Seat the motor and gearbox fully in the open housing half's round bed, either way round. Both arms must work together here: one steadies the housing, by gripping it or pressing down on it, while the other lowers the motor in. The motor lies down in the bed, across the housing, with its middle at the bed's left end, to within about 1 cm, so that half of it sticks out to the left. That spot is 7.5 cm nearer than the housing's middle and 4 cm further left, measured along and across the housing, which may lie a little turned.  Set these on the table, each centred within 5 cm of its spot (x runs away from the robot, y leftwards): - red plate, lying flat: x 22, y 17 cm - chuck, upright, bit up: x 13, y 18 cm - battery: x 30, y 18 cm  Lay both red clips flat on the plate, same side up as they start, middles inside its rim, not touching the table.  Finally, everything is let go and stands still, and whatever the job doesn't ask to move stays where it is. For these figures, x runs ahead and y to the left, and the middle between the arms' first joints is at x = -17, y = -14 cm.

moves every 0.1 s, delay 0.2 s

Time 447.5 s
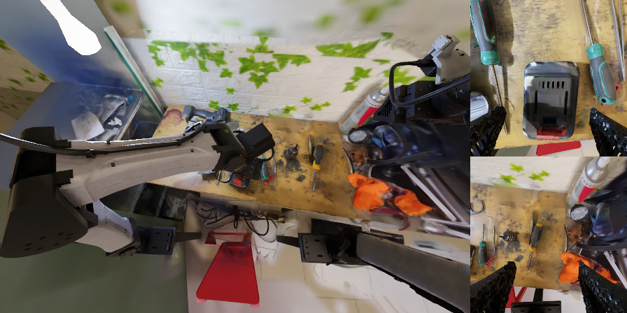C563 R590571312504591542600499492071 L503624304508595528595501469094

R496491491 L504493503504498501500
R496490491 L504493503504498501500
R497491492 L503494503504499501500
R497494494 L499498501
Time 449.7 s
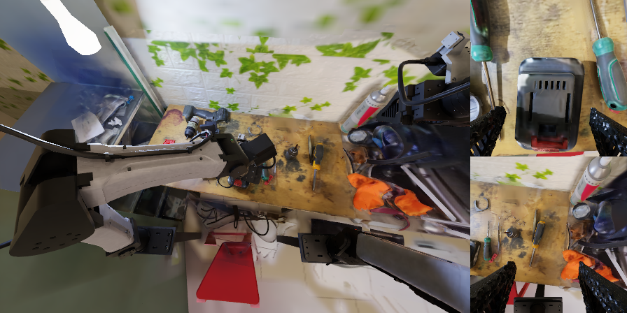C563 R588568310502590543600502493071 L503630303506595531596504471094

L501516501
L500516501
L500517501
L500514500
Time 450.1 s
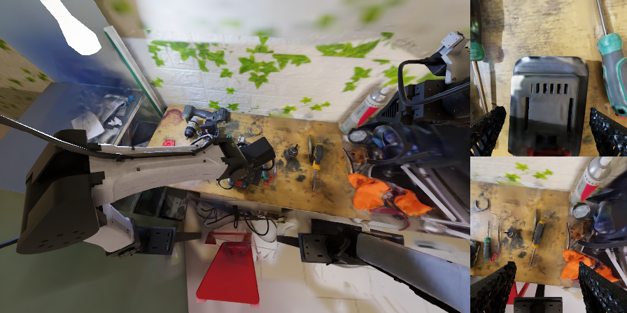C563 R588568310502590543600502493071 L504633303506595532596504471094

L499511500
L499508500
L499508500
L498508500
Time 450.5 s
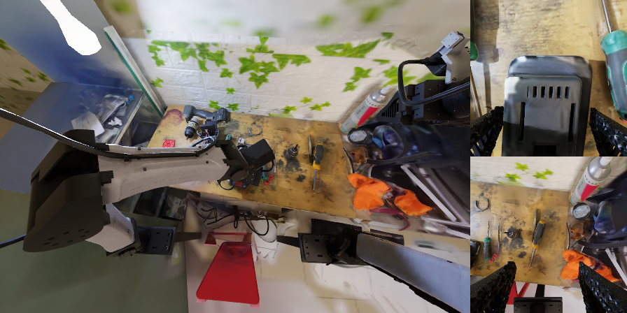C563 R588568310502590543600502493071 L504635303506595532596503471094

L498508500
L498506500
L500502501
hold
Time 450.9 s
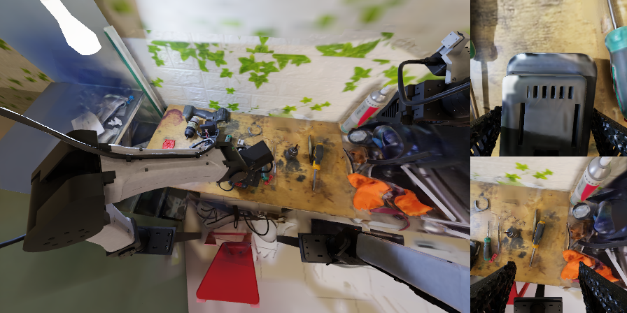C563 R588568310502590543600502493071 L503637303506595532596503471094

hold
hold
hold
hold
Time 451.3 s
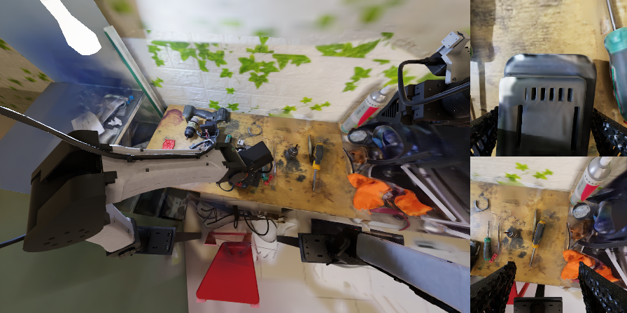C563 R588568310502590543600502493071 L504637303508594532596502472094

L499500500500500500460
L499500500500500500460
L500500500500500500460
L500500500500500500460
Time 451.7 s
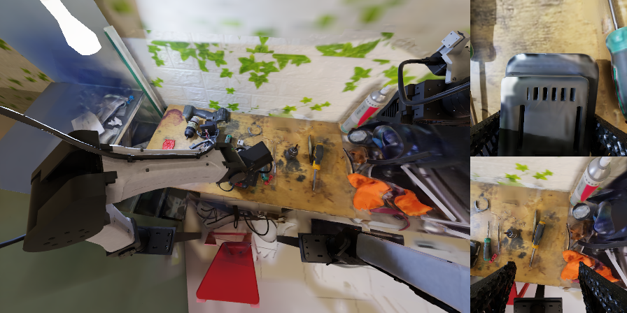C563 R588568310502590543600502493071 L504637303507594532596503472080

L500499500500500500460
L500484500
L500468500
L499446501
L499424503501499499490
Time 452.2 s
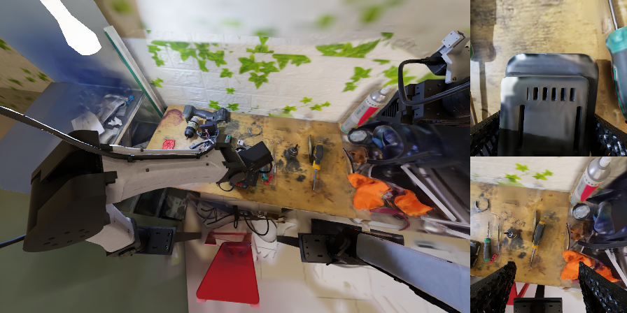C563 R588568310502590543600502493071 L503637303507594532596503472080

L503429505502499496490
L497420512504498493490
L487416516503497494490
L485430514502497496490
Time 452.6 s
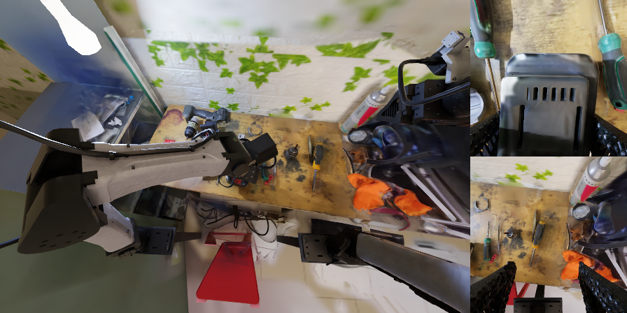C563 R588568310502590543600502493071 L503626303504595530596505472080

L479437519503498496490
L474446520504500496490
L469447523503500496490
L478451519504501495490
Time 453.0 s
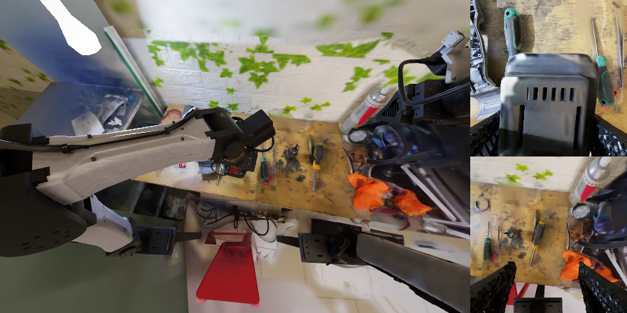C563 R588568310502590543600502493071 L497615308501596529597506477080

L478453522505501494490
L479457524506503493490
L474459527506502493490
L479462522506502493490
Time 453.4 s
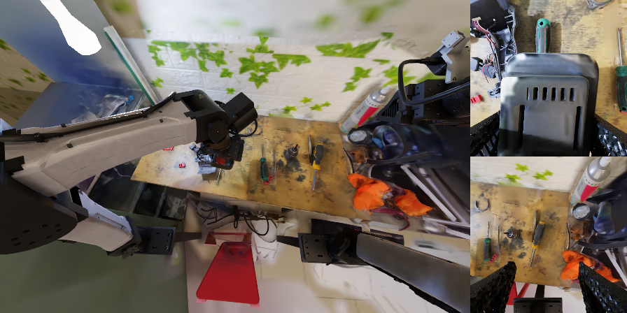C563 R588568310502590543600502493071 L488612315499596527598507480080

L477465522506502494490
L476469522506503494490
L472472525505503494490
L479473521506503494490
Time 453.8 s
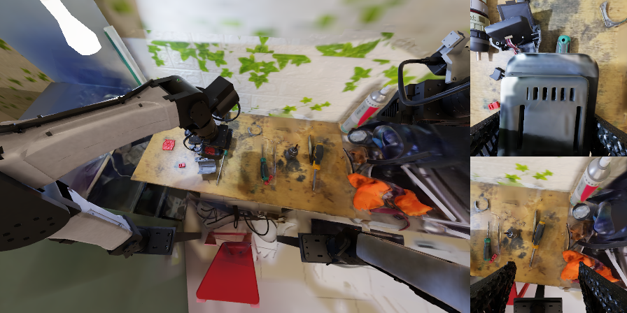C563 R588568310502590543600502493071 L479610322499596527598506482080

L479472523507503494490
L480472525508504494490
L477471529508504493490
L483471525509503493490
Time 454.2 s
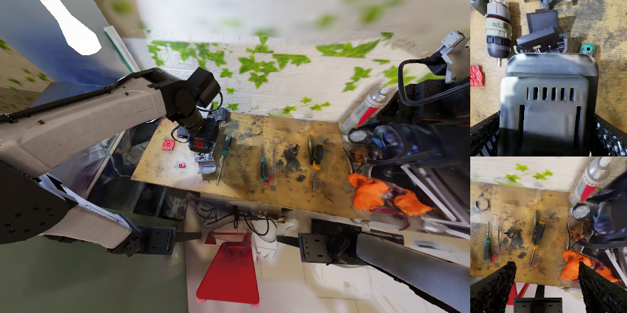C563 R588568310502590543600502493071 L469610328498597525598507484080

L482471528509503494490
L482472530509503494490
L479472535510503493490
L486472532510503493490
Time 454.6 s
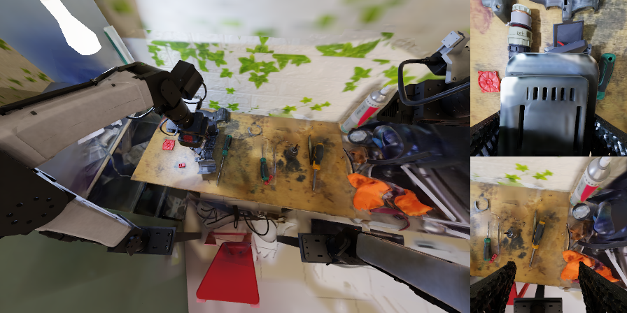C563 R588568310502590543600502493071 L460610333497597524599506486080

L485472536511503494490
L485472539511504494490
L481473544510503494490
L487474539510503495490
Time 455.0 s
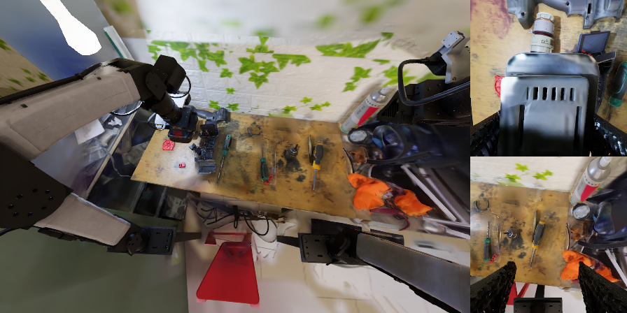C563 R588568310502590543600502493071 L450610339498597524599505488080

L484475539510503495490
L483475539510504496490
L479475543510503495490
L484475536510503496490
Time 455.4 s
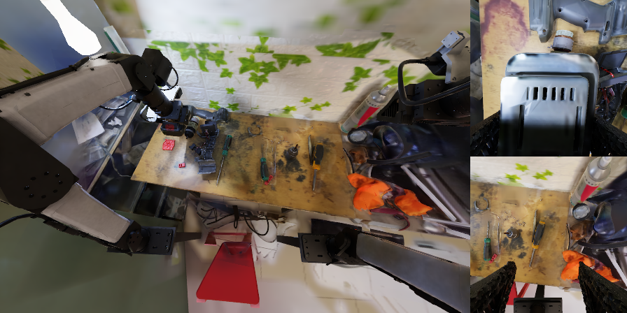C563 R588568310502590543600502493071 L442610347498597524599504490080

L481477535510503497490
L481479536509503496490
L477480542510503496490
L482480535509503496490
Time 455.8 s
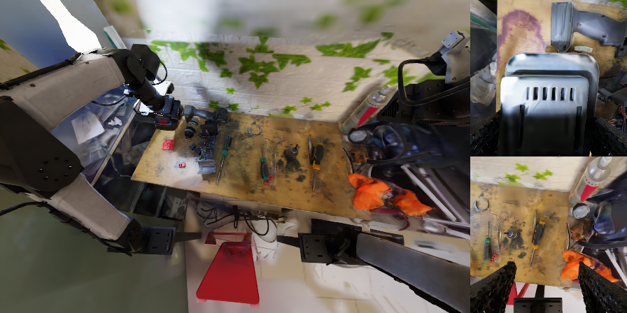C563 R588568310502590543600502493071 L434611354498597525600504492080

L482486532509502497490
L484491533509503497490
L482496538510503497490
L484505538511502497490
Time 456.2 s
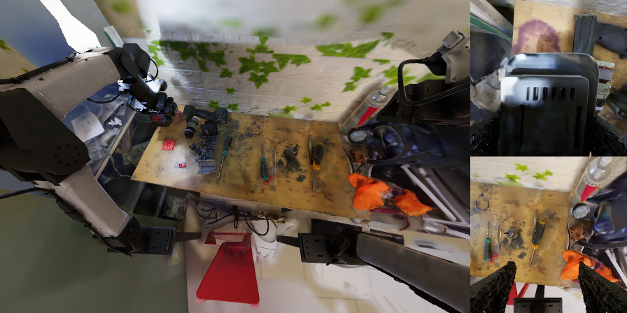C563 R588568310502590543600502493071 L425615359498597523600504494080

L486510536513501497490
L492513534513502497490
L498505528512503497490
L502508524510503497490
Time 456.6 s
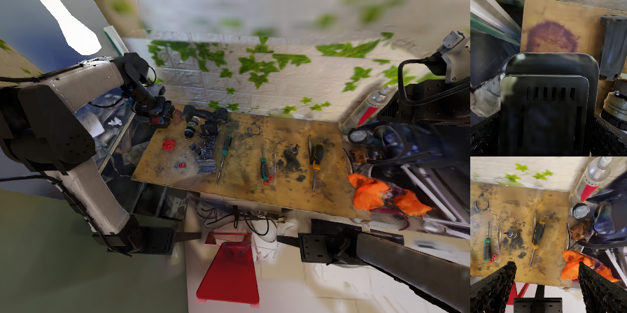C563 R588568310502590543600502493071 L419624365497597524600504496080

L503507521510503497490
L503506520510503497490
L503500520510503497490
L502497521510503497490
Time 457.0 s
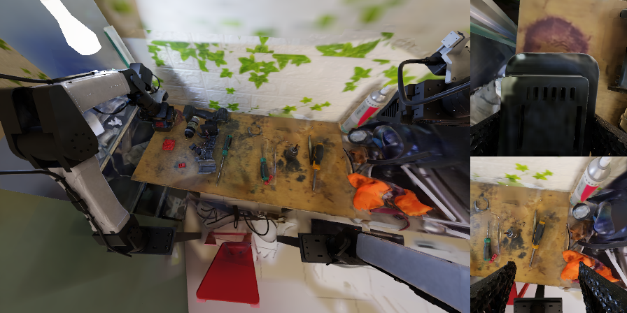C563 R588568310502590543600502493071 L419633365497597524600504496080

L502495521511503497490
L502495521510503497490
L502496519509503497490
L502496517508503497490
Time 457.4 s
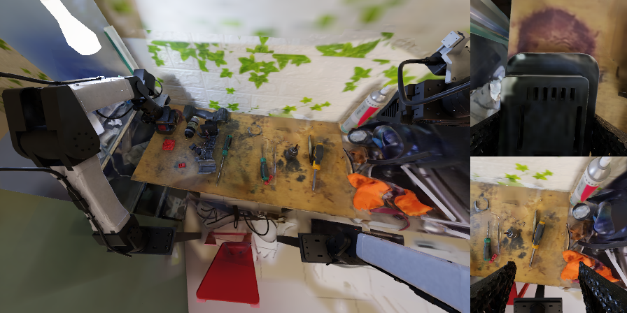C563 R588568310502590543600502493071 L419636366498596526600503496080

L502499515507503497490
L502501514506502498490
L502504512505502498490
L501503511505502498490
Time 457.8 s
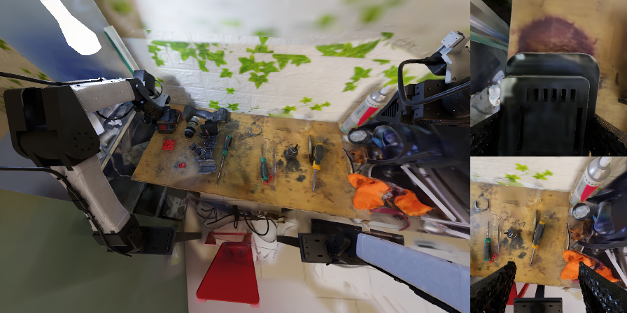C563 R588568310502590543600502493071 L419637368499596529600503496080

L501503510504502498490
L501502509504502499490
L501502509504502499490
L501502509503502499490
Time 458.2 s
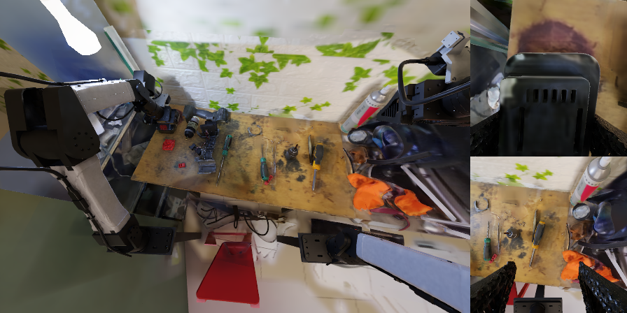C563 R588568310502590543600502493071 L419637368499595530600502496080

L501502509504502499490
L501502509503502499490
L501502509503502499490
L501502508503502500490
L501502507503501499490
L501502504
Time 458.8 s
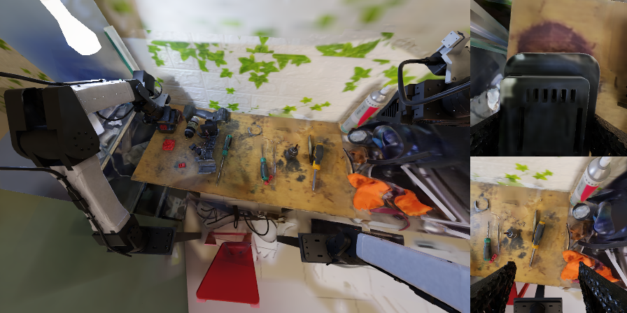C563 R588568310502590543600502493071 L419637369500595531600502494080

L501502502
L501502501
L501502501
L501502501
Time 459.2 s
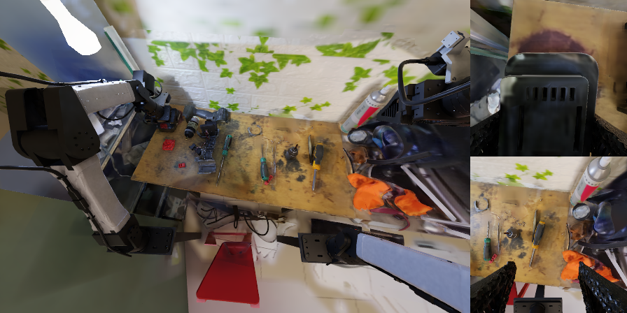C563 R588568310502590543600502493071 L419637370500594533600502494079

hold
hold
L501502501
hold
L501502500
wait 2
L501502500500500500515
L501502500500500500515
L501502500500500499514
L500499493497500500500
L500496491496500500500
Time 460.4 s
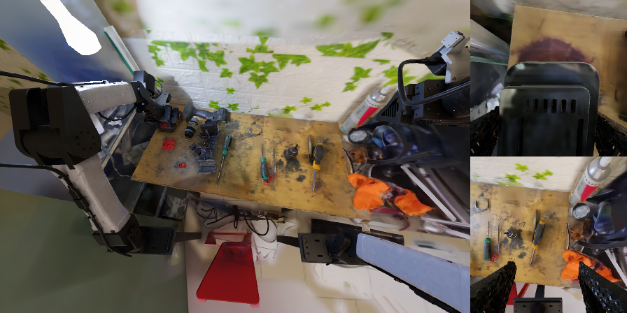C563 R588568310502590543600502493071 L419638373500593536600502494093

L500496491496500500500
L500480491496500500500
L500465492496500500500
L501441493
L502421497501498500500
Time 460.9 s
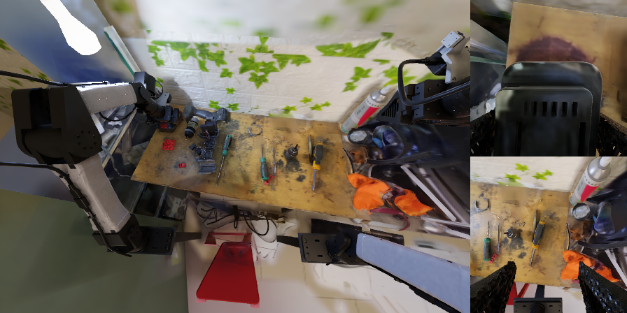C563 R588568310502590543600502493071 L419638370500595532600502494094

L507425483502497500500
L512437468501495500500
L514452457499494500500
L518476451497493500472
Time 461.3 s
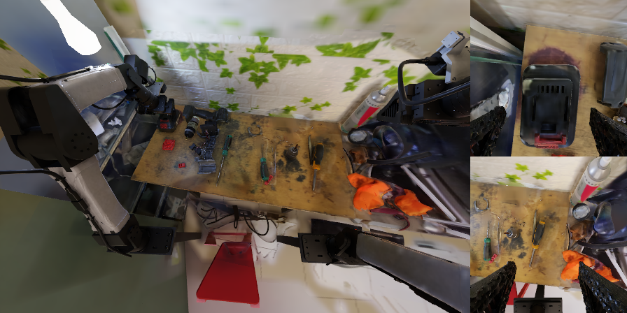C563 R588568310502590543600502493071 L419620370500594535600501496094

L519493449497493501472
L517500450497492501486
L511495469501493502500
L510490477505493502500
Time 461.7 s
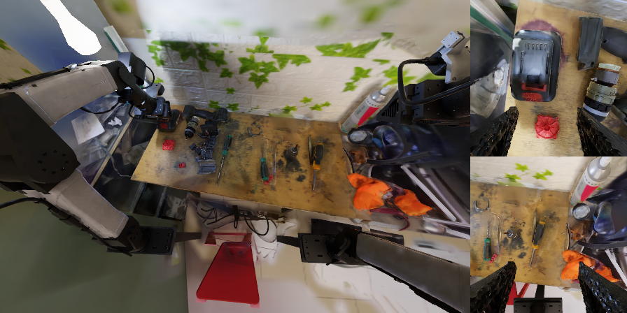C563 R588568310502590543600502493071 L426619353501596527600500499066

L511490476507492502500
L513493467506492502500
L511489478507493502500
L510490481508493502500
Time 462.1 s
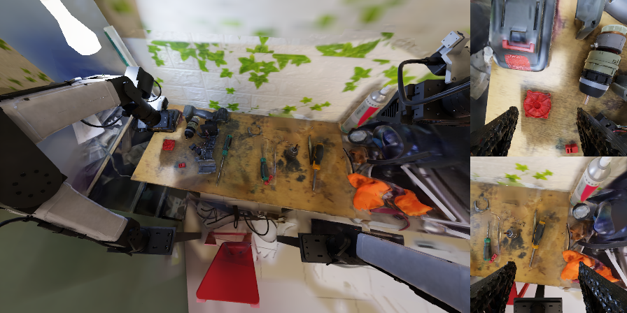C563 R588568310502590543600502493071 L430622341499597524600500503066

L510493479508492502500
L513497469506492502500
L510493478506493501500
L510493480507492501500
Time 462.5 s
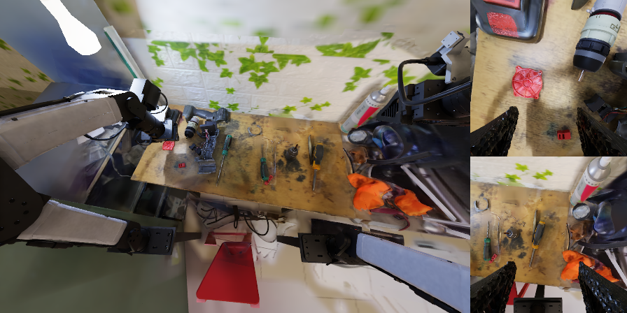C563 R588568310502590543600502493071 L435624331497597524600501506066

L509496478507491501500
L513500469506491502500
L509497478506492501500
L506503485506492501500
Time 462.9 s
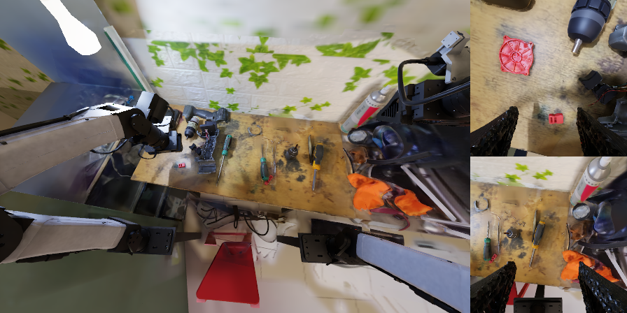C563 R588568310502590543600502493071 L439626321496597524600502510066

L503509491507492501500
L503514490506493502500
L504510493507494501500
L502506502508494500500
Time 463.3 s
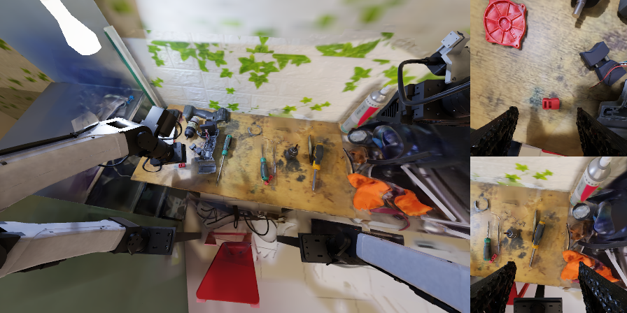C563 R588568310502590543600502493071 L442632313494597522599503513066

L501504507508495500500
L500502509508496501500
L500502509507497501500
L499502506506498502500
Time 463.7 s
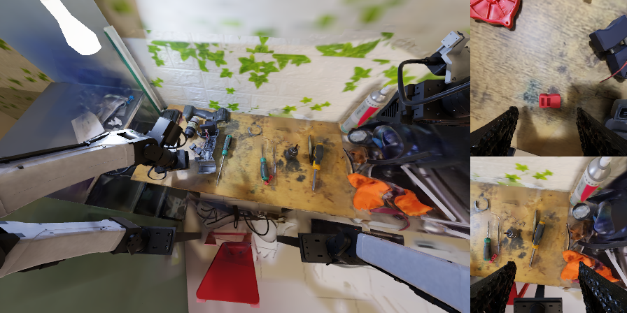C563 R588568310502590543600502493071 L442635312495597524599501516066

L499504505505498502500
L498506504504498502500
L498507504503498502500
L498506504503498503500
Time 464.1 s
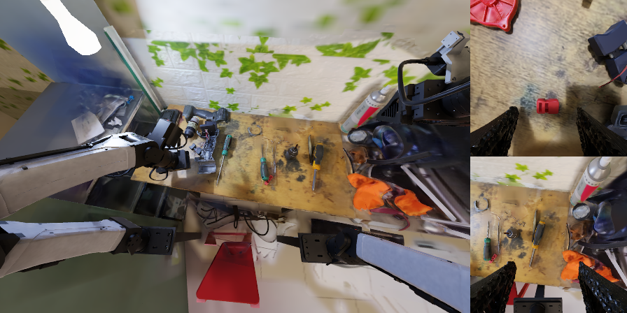C563 R588568310502590543600502493071 L443637313495596527599500517066

L498503504503498503500
L498500504503498502500
L498499503503498502500
L498499503503498503500
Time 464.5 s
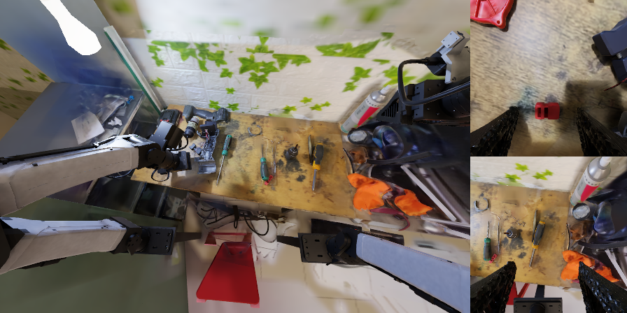C563 R588568310502590543600502493071 L443639313495596526599500517066

L498499502503498503500
L498499502503498502500
L498499501
L498499501
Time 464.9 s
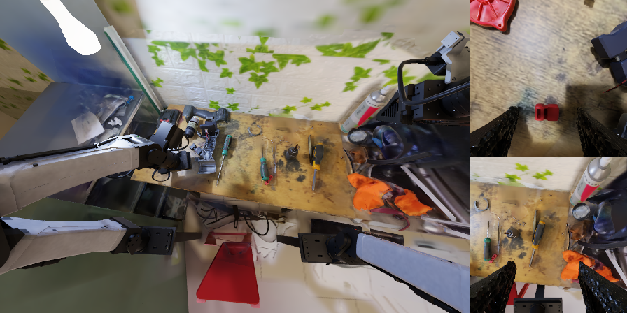C563 R588568310502590543600502493071 L443639313493596528598502518066

L499498501
hold
hold
hold
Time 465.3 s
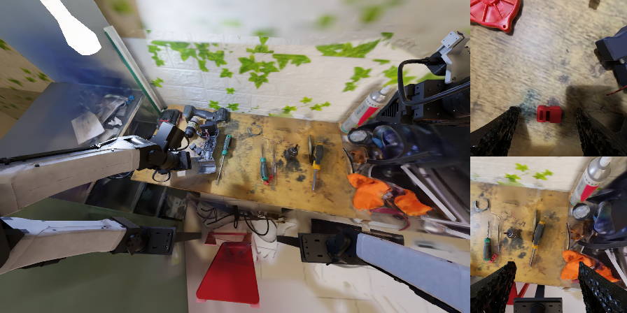C563 R588568310502590543600502493071 L442639314492595529598502519066

L501500500
L501502500
L500502500500501500460
L500502500499501500460
L500502498499501500460
L500502498499500500473
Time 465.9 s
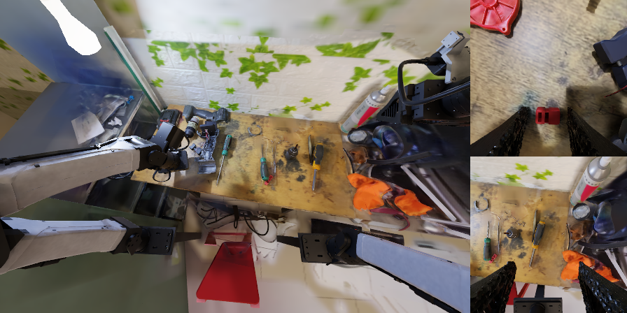C563 R588568310502590543600502493071 L442639314492595530598502519027

L500502498499501500477
L500502498499501500477
L500502498499501500477
L499486500
L498469501
L491463513
L485460526
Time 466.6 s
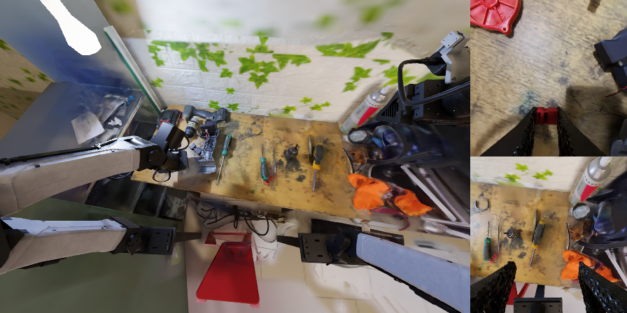C563 R588568310502590543600502493071 L442638314492595529598502519024

L479466533
L483479521497502500490
L484488519495503500490
L483492522494504500490
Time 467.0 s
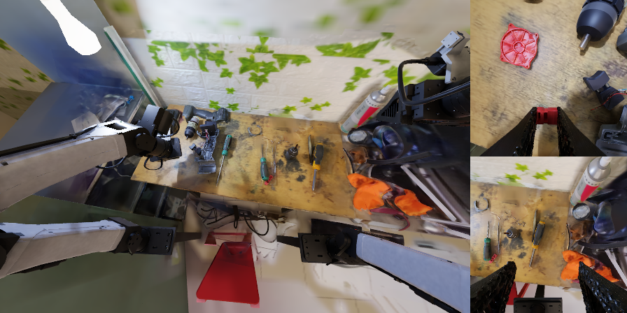C563 R588568310502590543600502493071 L436626324491593535598501522024

L478489531495503499490
L484488526497503499490
L485493526498504499490
L485499526497504498490
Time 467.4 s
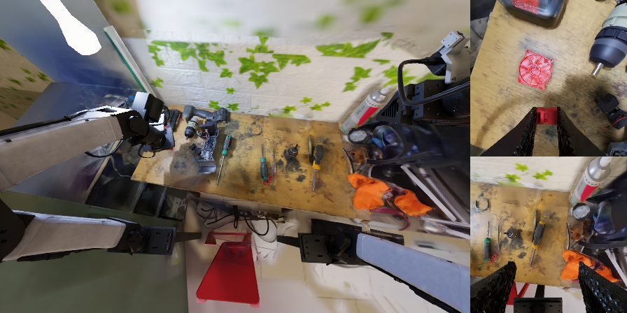C563 R588568310502590543600502493071 L429625332490594531597503522024

L481502531497503498490
L484500527498503498490
L493505518499504498490
L500509511500504498490
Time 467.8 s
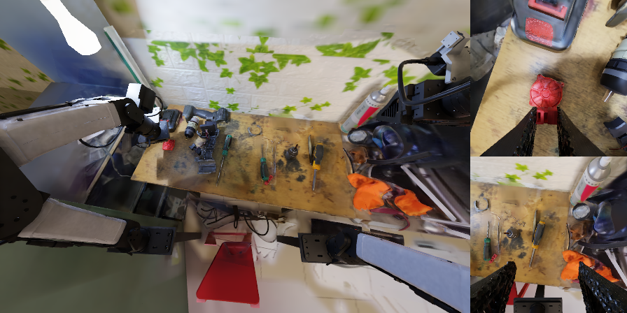C563 R588568310502590543600502493071 L423627339490595529598504521024

L502512509500503497490
L501513509501502497490
L501514506501501497490
L500514505
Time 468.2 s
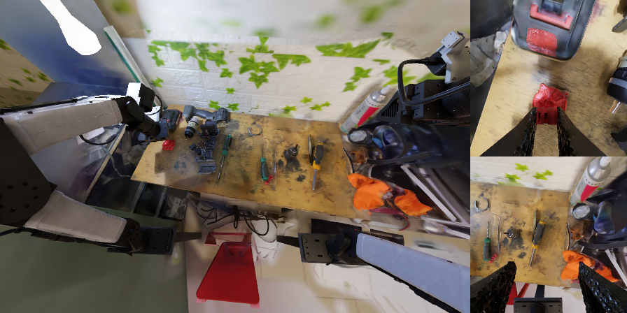C563 R588568310502590543600502493071 L423629341490595529598504519024

L500513505
L500513506
L500513505
L500511505
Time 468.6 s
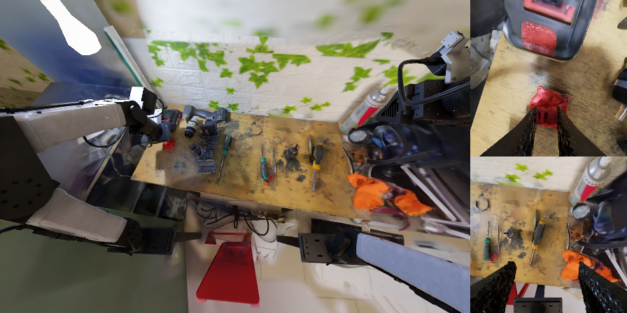C563 R588568310502590543600502493071 L424632341491595529598504519024

L500508505
L500505505
L499504504
L499505503
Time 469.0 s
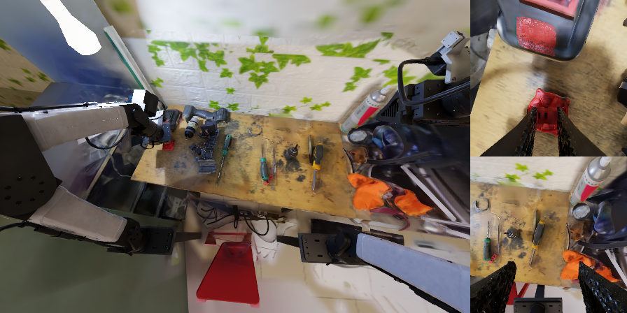C563 R588568310502590543600502493071 L424634341491595529598504519024

L499505503
L500504502
L501502502
L501499502
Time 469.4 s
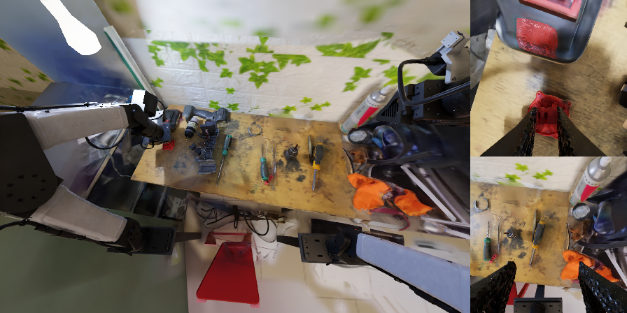C563 R588568310502590543600502493071 L423635341492595529598503519024

L500499502
hold
hold
hold
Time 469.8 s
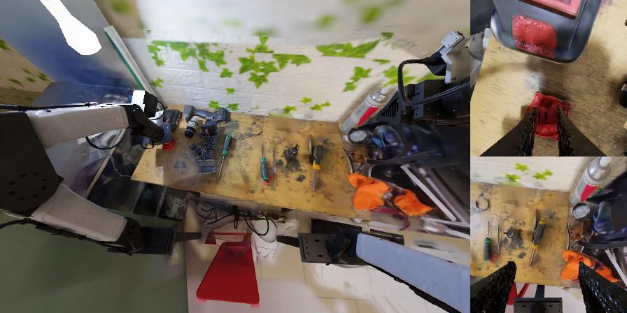C563 R588568310502590543600502493071 L423636341493596529598502518024

hold
L500498501
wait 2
R486505503499500500506
R473511506499499501506
R469513507499500502500
R469511508501502502500
R469508510502504502500
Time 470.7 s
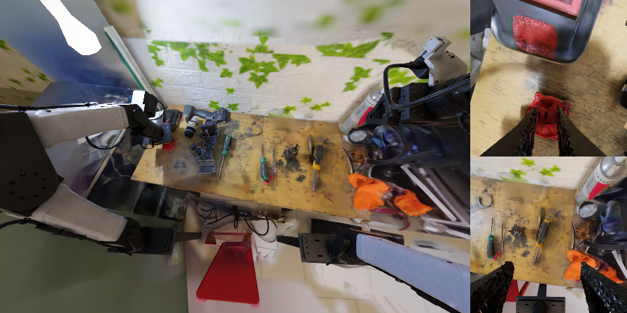C563 R581572311498592539600503497076 L423636341493596529598502518024

R464509511503504502500
R475505509503505502500
R476507510503506502500
R473508511503506502500
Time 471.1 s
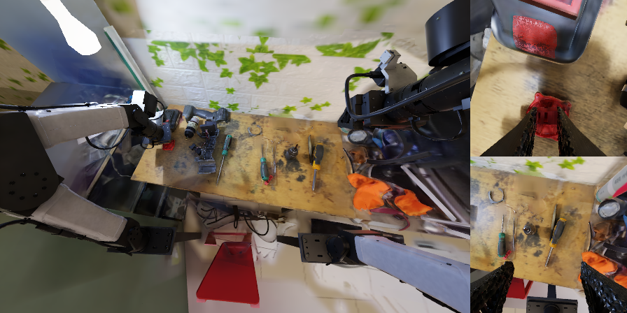C563 R569577313495593537600505499076 L423636341493596529598502518024

R464513512501504502500
R473510511501504502500
R474511513501505502500
R472512513501505502500
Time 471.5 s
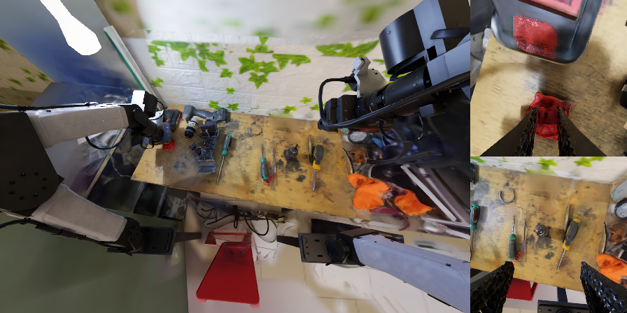C563 R558580314494593536600507499076 L423635342493595529598502518024

R463514514501504503500
R472512512501504502500
R473512513501504502500 L500502500
R470512513501504502500 L499504501
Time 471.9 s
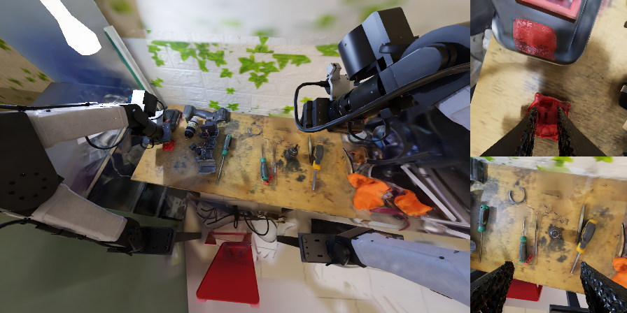C563 R548585316492593535599510498076 L423635342493595529598502518024

R463515514501503503500 L499506501
R471512512501503502500 L499506501
R471510513502504503500 L499506501500500500524
R469510513502504503500 L499506501500500500525
